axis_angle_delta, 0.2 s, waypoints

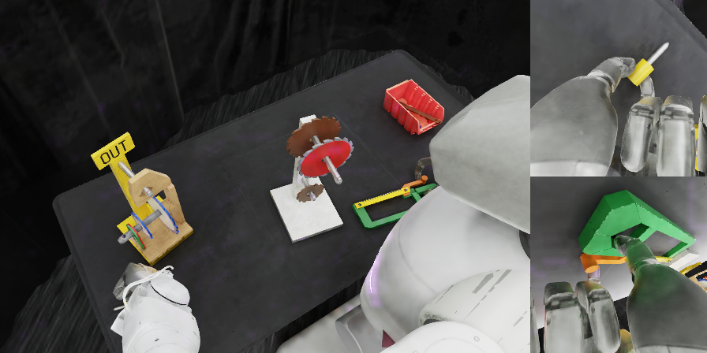R 286 -306 15, 15 32 -94, -90 43 0, 35, tips -47 -74 199, -45 -120 200, -24 -78 98, -3 -82 92, 18 -87 80. L 465 468 26, 19 56 -81, 95 -33 0, 16, tips -42 80 194, -42 103 194, -25 75 101, -5 78 96, 15 81 86. Camera 65 416 960, 44 -35 -83, -61 -80 1

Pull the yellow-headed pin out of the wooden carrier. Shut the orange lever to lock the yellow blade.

right position: 0.0 0.0 0.0; gripper: 2.6; thumb: 0.0 0.1 0.0
left position: 0.0 0.0 0.0; rotation: -0.28 0.93 0.25 0.1; gripper: 0.0; ring: 0.0 0.0 0.0
